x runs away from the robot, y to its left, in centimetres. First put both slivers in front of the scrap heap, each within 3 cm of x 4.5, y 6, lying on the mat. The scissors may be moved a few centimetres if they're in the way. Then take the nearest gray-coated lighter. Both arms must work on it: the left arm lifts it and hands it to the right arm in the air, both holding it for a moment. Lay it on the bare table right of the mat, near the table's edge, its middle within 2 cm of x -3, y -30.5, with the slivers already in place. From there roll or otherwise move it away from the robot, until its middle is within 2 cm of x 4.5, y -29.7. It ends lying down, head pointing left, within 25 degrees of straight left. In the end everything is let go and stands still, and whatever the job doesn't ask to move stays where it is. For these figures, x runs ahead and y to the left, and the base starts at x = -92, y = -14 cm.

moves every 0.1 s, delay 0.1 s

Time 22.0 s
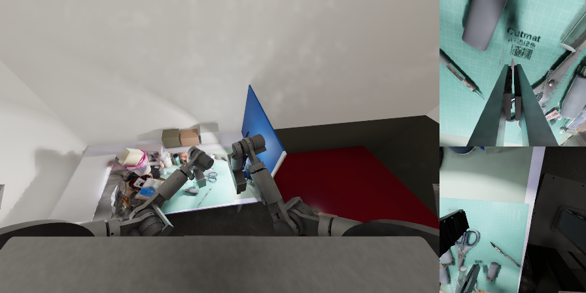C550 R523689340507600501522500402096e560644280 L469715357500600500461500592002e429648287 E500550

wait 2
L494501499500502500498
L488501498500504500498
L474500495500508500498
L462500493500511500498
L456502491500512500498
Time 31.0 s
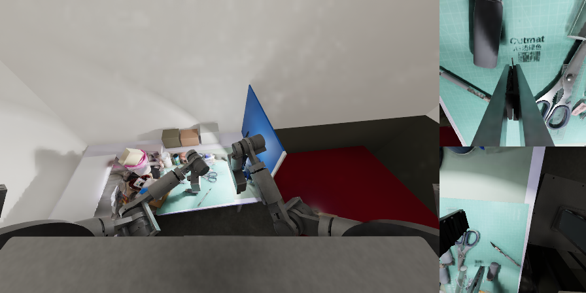C550 R523689340507600501522500402096e560644280 L466715353500600500491500600000e415653293 E500550

hold
hold
hold
L495500500
L489500499
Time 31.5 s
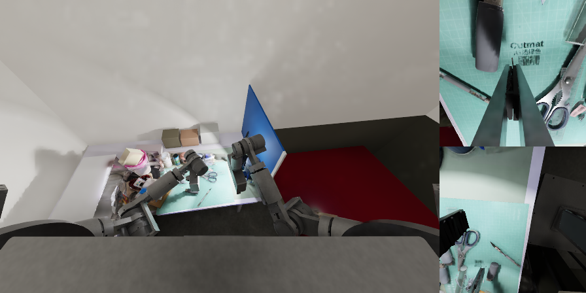C550 R523689340507600501522500402096e560644280 L465715352500600500491500600000e413654292 E500550

L477501497500499500500
L467501496
L461502496500498500500
L458503496500497500500
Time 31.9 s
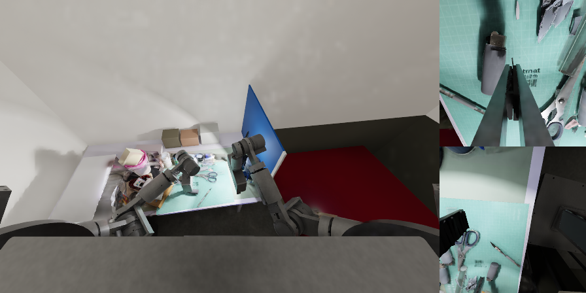C550 R523689340507600501522500402096e560644280 L452715351500600500489500599000e406658290 E500550

L470512496
L483520498
L492516499
L498510499e501502494
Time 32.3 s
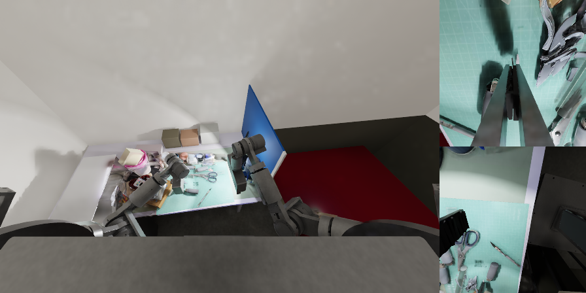C550 R523689340507600501522500402096e560644280 L443721350500600500488500599000e399662286 E500550

L500505499500500500514e503501496
L500502499500500499511
hold
hold
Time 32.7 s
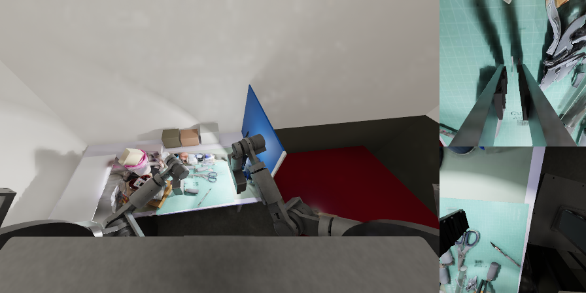C550 R523689340507600501522500402096e560644280 L443722350500600500488500599011e399662285 E500550

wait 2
L500495500
L500489500
L507482498500504497513
L514477496500508493513
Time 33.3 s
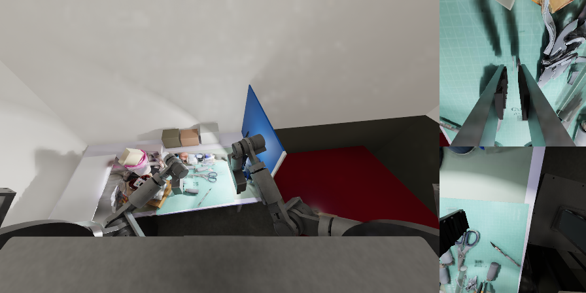C550 R523689340507600501522500402096e560644280 L444717349502600500491500600021e399662285 E500550

L521484495500511489526
L525492492500515487524
L517496493500511491513
L510498496500506494508
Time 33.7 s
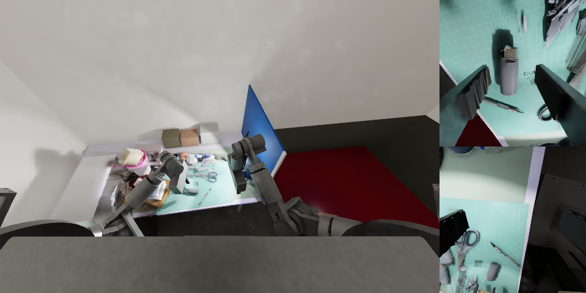C550 R523689340507600501522500402096e560644280 L453712347518598498509500600053e398662285 E500550

L505499499500503497500
hold
hold
hold
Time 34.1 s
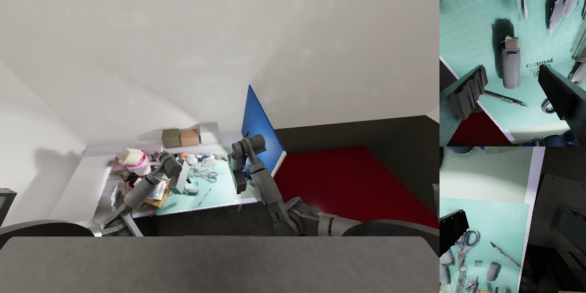C550 R523689340507600501522500402096e560644280 L454712346520598497512500599055e396663284 E500550

L500503500500500496500
L500506500500500493500
L500512499498500487500
L501516499497500480500
L498516499498499481500
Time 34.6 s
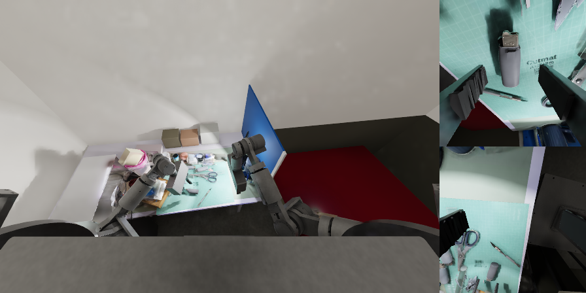C550 R523689340507600501522500402096e560644280 L456716346541591495512500599055e392665280 E500550

L498514499498499484500
L499512499498500492487e498503491
L498511499499500499487e504501495
L501505500500500499460
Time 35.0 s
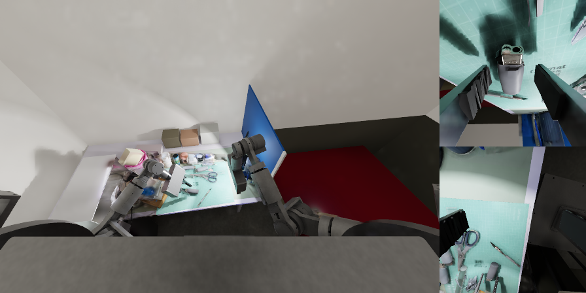C550 R523689340507600501522500402096e560644280 L455721346554584494511500599043e387667276 E500550

L500502500500500500460
L500501500500500500475
L500501500500500500475
L500501500500500500475
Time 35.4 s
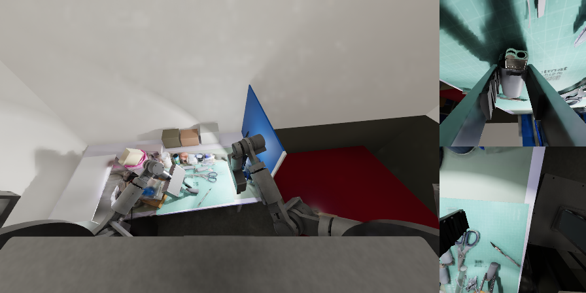C550 R523689340507600501522500402096e560644280 L455721346554584494511500599026e388667276 E500550

hold
R499501501 L500494500
R498502501 L500488500
R497505502500501499493 L508477500500498500490
R495507504501501498493e509503516 L516467500
R493509506501500497490e510503520 L534478501501495500490
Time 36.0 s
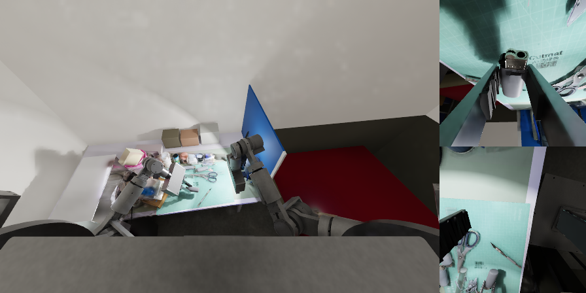C550 R520690341508600502521500402090e560643282 L458711346554584494510500600026e392666275 E500550

R495512509501500495491 L549492501501490500490e540495489
R491512508501500496486 L553497498500490499490e542493488
R489514508501500496488 L554498498499491499490
R490513507501500496488e499493517 L553499498499492500490
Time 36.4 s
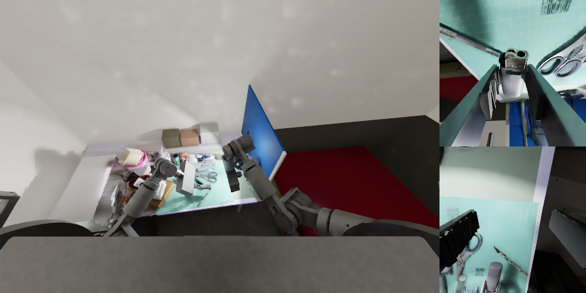C550 R517696345515599503521500402072e561642288 L480709346554584503494500600026e407663272 E500550

R491511507501500496491e501493518 L554499499500491500490
R495509508501500497492 L549499499500492500490
R495507505500500498494 L544499498500493500490e515492505
R496505503 L530499499500495500490e504497508
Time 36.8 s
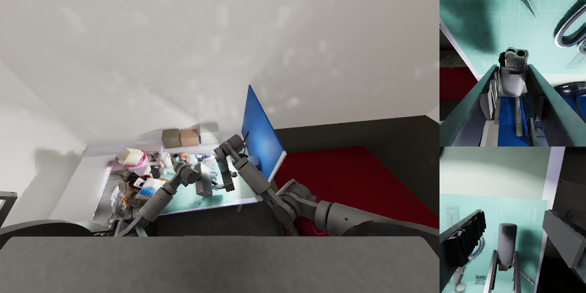C550 R514700347519598504521500402059e560639293 L502709346553584510481500598026e418659271 E500550

R497502502 L516500500500498500490
R499501501e504501507 L508500500
Re504502506
R501501502
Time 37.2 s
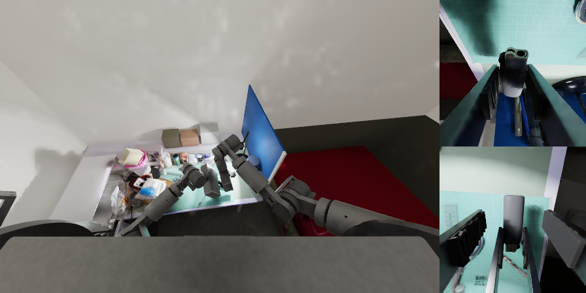C550 R513701347520598504521500402059e560638295 L506709346553584511479500598026e419658272 E500550

hold
hold
hold
hold
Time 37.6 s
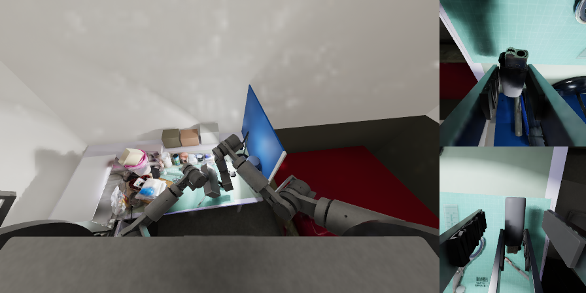C550 R513701348520598504521500402059e560638295 L506708346553584511479500598026e419658272 E500550

R499506499
R499511499
R499515499501500499493
R499518499501500499493
R501514499500500500488e506504505
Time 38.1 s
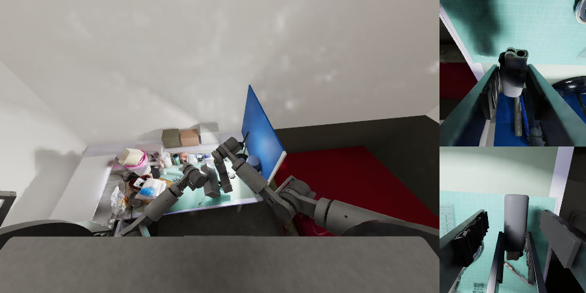C550 R513707348520598505521501402053e561638295 L506708346553584511479500598026e419658272 E500550

R502510500499500500489e508504507
R502506501500500500473
R501502500500500500475
R500501500500500500491
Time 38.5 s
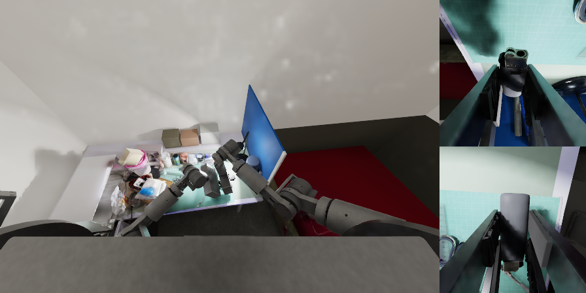C550 R513709347520598504521500402027e562639296 L506709346553584511479500598025e419658272 E500550

R500500500500500500492
R500501500500500500492
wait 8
L500501500500500500525
L500501500500500500525
L497497500500499500513
L495493499e490504505
